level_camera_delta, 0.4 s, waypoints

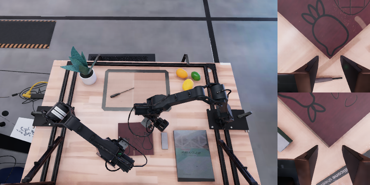R 77 966 283, -6 100 -6, -73 0 68, 42. L -104 970 101, 5 100 7, 74 1 -68, 40. Camera 1001, 0 90 43, 100 -1 0

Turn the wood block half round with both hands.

R498516497500500500501 L502514500500499499501
